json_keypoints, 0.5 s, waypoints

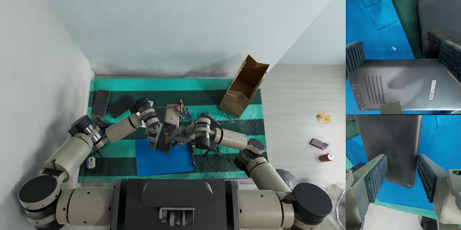R 280 24 59, -13 45 -88, -25 -88 -41, 34. L 312 98 36, 0 0 -100, 96 -28 0, 76. Camera 72 13 1226, 30 0 -95, 2 -100 1
{"right": {"points": [295.5, -30.1, 165.5, 287.2, 47.7, 70.6, 273.7, 0.0, 48.2]}, "left": {"points": [311.4, 97.1, 155.5, 357.6, 84.3, 35.6, 265.8, 111.1, 35.5]}}

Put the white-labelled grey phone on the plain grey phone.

{"right": {"points": [319.6, -21.1, 165.4, 312.7, 57.1, 71.2, 302.9, 13.6, 49.0]}, "left": {"points": [335.7, 108.6, 155.5, 382.5, 97.5, 35.6, 289.5, 119.8, 35.4]}}
